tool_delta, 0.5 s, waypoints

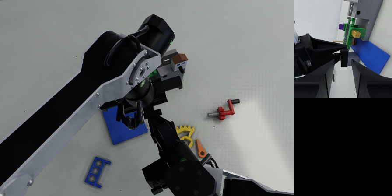R 13 479 168, -46 30 84, 25 95 -21, 34. L 1 485 209, 17 97 15, -95 20 -22, 24. Camera 636, 0 91 42, 100 0 0

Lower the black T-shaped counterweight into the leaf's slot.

R500499504500500500466 L499500499500500500476
